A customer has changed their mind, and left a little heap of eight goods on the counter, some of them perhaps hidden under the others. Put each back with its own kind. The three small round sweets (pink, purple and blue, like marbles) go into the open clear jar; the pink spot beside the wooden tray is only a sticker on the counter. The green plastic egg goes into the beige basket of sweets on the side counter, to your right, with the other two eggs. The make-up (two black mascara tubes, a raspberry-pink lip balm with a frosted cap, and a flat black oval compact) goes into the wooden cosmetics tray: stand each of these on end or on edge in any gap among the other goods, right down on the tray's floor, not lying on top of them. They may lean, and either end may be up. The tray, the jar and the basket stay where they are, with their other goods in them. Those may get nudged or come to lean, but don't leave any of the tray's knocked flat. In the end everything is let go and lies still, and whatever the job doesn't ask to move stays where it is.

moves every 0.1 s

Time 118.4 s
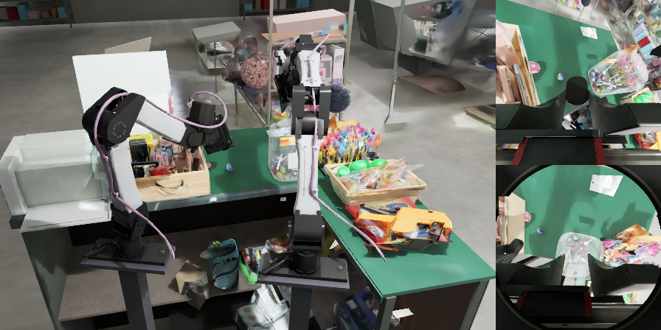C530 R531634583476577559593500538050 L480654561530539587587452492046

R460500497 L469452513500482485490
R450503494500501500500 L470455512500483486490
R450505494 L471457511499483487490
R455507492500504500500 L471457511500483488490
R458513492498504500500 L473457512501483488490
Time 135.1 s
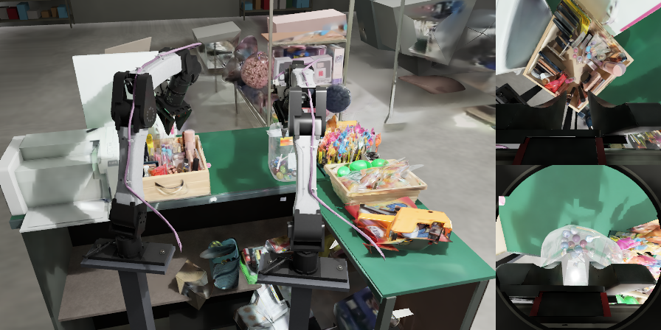C530 R531657581481588544592500538036 L435643562460587528560501580050

L500500500500500500514
hold
hold
hold
hold
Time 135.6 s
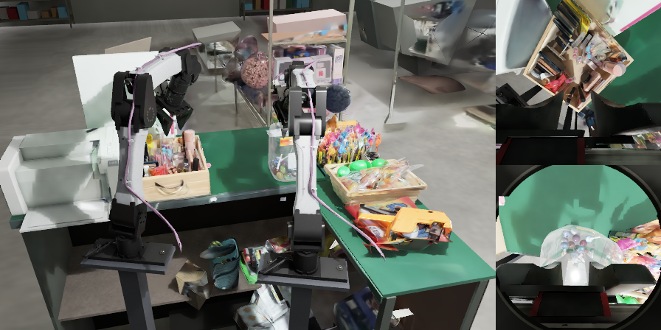C530 R531658581481588544592500538036 L435643562460587528560501580059

hold
R500498499
R500497500
R500497500
R500485500
R500473500
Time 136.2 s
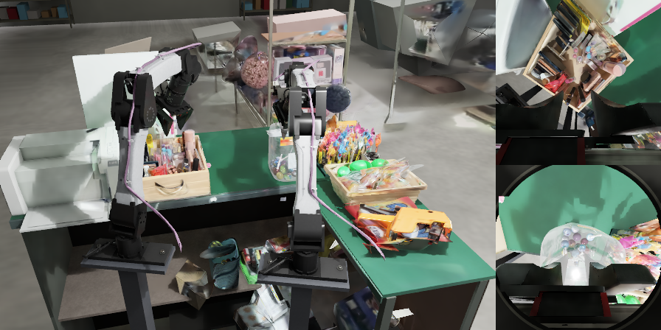C530 R531656580481589542592501538036 L435643562460587528560501580059

R500459504505500502500
R500461509508500502500
R500472506506500503500
R499486504503499503500
R498489504503499504500
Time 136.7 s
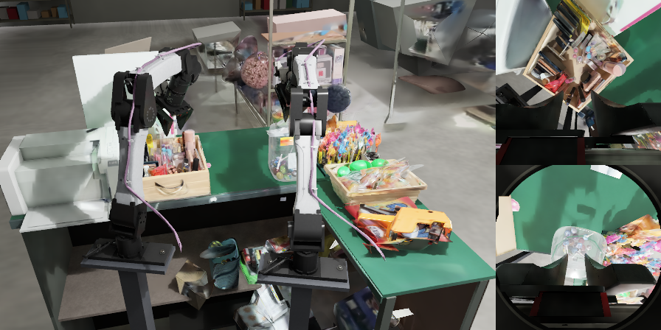C530 R532641581481584550593498538036 L435643562460587528560501580059

R497490503504499504500
R496487503504499504500
R496485501505499504500
R496482500505499504500
R497480499505499504500
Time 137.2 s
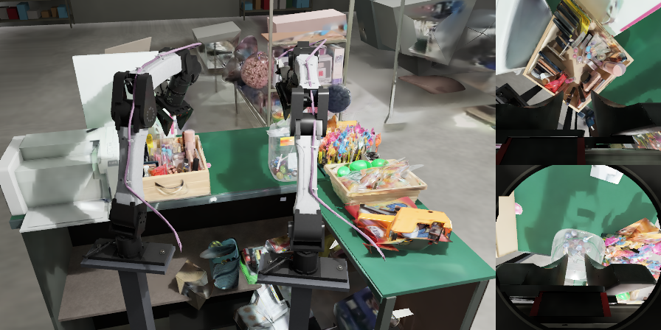C530 R532640582479582553592500538036 L435643562460587528560501580059

R496478498505500504500
R496476498506500504500
R496473498507500503500
R496476498506500503500
R496482497504500503500
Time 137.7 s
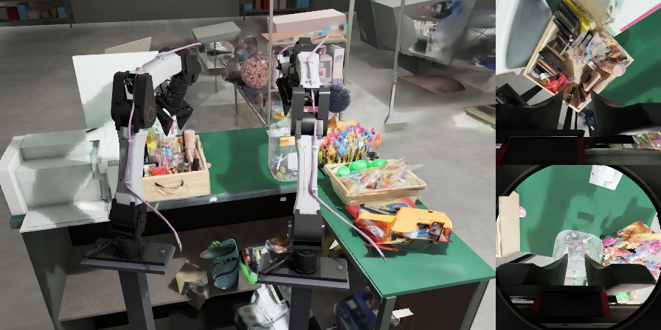C530 R532637582477580556592499538036 L435643562460587528560501580059

R496487498503500503500
R497489498502500503500
R497489498502500502500
R497489498502500502500
R497489498
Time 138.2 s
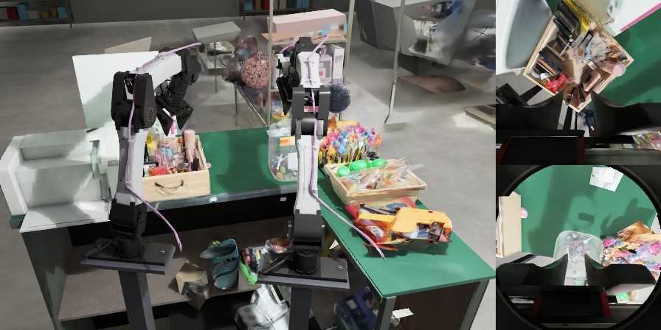C530 R532636582476579556592500538036 L435643562460587528560501580059

R498490498
R499491499
R500494500
R500497501
hold
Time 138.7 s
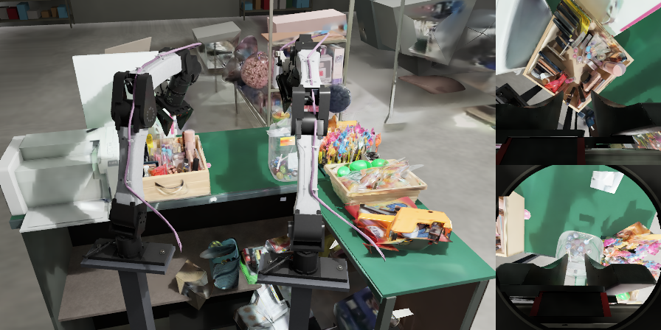C530 R531634582475578557592501538036 L435643562460587528560501580059

hold
hold
hold
hold
hold
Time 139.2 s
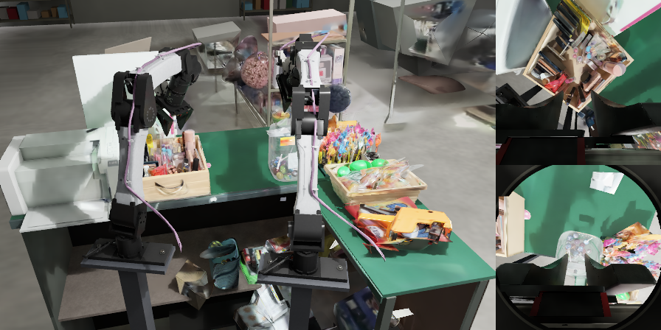C530 R531633582476578558592501538036 L435643562460587528560501580059

hold
hold
hold
hold
hold
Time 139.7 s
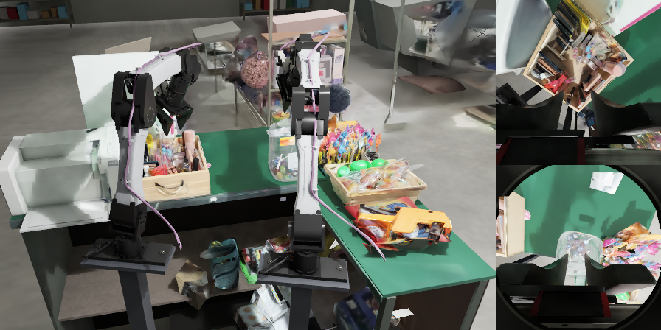C530 R531633582476578558592501538036 L435643562460587528560501580059

done
